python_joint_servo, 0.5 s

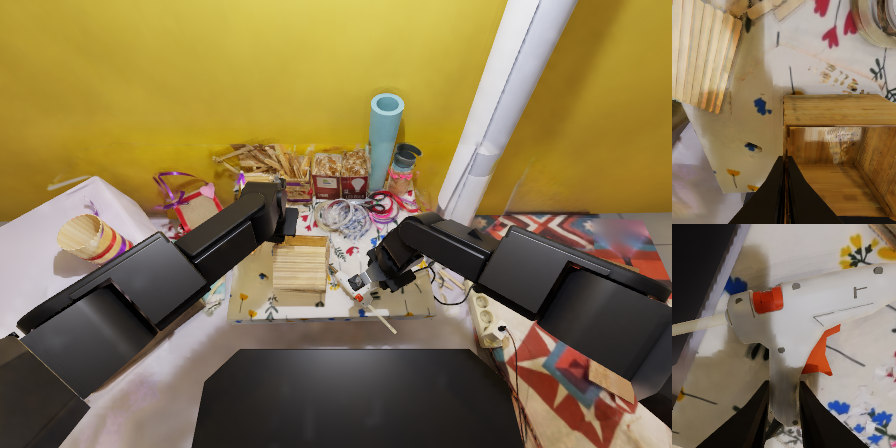R joints -32 14 64 -60 22 62 20, 458 -68 34, -4 15 -99, 87 49 4, 23. L joints 29 -20 -52 69 43 32 -74, 535 170 100, 1 1 -100, -7 -100 -1, 4. Torso joints 248. Base. Camera 217 28 721, 50 1 -87, 0 -100 -1
right.servo_j([-0.559, 0.237, 1.119, -1.044, 0.385, 1.088, 0.341])
right.gripper.move(0.023)
left.servo_j([0.501, -0.345, -0.914, 1.212, 0.756, 0.556, -1.291])
left.gripper.move(0.004)
torso.move(0.248)
base.move(0.000, 0.000, 0.000)

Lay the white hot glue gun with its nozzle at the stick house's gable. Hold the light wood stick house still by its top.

right.servo_j([-0.557, 0.222, 1.119, -1.024, 0.388, 1.093, 0.351])
right.gripper.move(0.000)
left.servo_j([0.500, -0.342, -0.916, 1.207, 0.756, 0.555, -1.290])
left.gripper.move(0.000)
